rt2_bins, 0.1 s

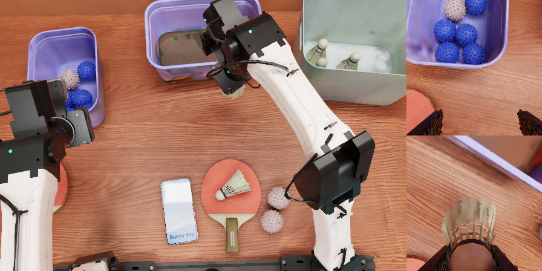R 420 -48 190, 27 0 -96, 55 -82 16, 26. L 310 301 218, 57 10 -82, 17 -98 0, 56. Camera 20 34 893, 35 -1 -94, -3 -100 0

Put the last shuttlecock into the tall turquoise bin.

0 132 114 139 127 123 122 198 128 128 128 128 128 128 101
